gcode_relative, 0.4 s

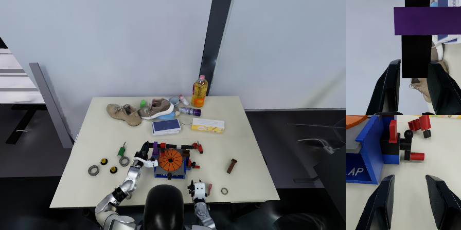R 268 -142 67, 94 11 -32, 12 -99 2, 33. L 409 126 160, 97 -24 -1, 0 1 -100, 26. Camera -84 -17 987, 66 2 -75, 7 -100 3

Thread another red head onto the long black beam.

T1 G91 G1 X27.4 Y-43.9 Z6.9 A-3.3 B1.6 C5.4 S43.6
T2 G91 G1 X0.0 Y0.0 Z0.0 A0.0 B0.0 C0.0 S0.0
